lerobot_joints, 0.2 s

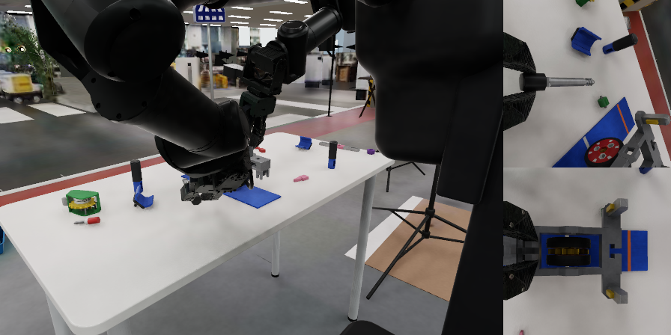R joints -97 -22 113 -114 -156 -8 -71, 397 13 134, 28 0 -96, 1 -100 1, 25. L joints -34 80 -83 -134 62 7 44, 362 218 68, 74 -19 -65, -37 -92 -15, 24. Camera -232 644 403, 65 -68 -34, -72 -70 0
{"right_j1.pos": -96.7, "right_j2.pos": -22.4, "right_j3.pos": 112.8, "right_j4.pos": -114.1, "right_j5.pos": -156.2, "right_j6.pos": -8.3, "right_j7.pos": -70.6, "right_grip.pos": 26, "left_j1.pos": -33.9, "left_j2.pos": 80.0, "left_j3.pos": -83.4, "left_j4.pos": -133.9, "left_j5.pos": 62.5, "left_j6.pos": 7.3, "left_j7.pos": 44.0, "left_grip.pos": 25}

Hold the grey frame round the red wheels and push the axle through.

{"right_j1.pos": -97.8, "right_j2.pos": -22.0, "right_j3.pos": 113.8, "right_j4.pos": -114.1, "right_j5.pos": -157.0, "right_j6.pos": -8.7, "right_j7.pos": -69.8, "right_grip.pos": 0, "left_j1.pos": -34.8, "left_j2.pos": 81.4, "left_j3.pos": -83.8, "left_j4.pos": -130.9, "left_j5.pos": 53.5, "left_j6.pos": 7.7, "left_j7.pos": 36.5, "left_grip.pos": 0}
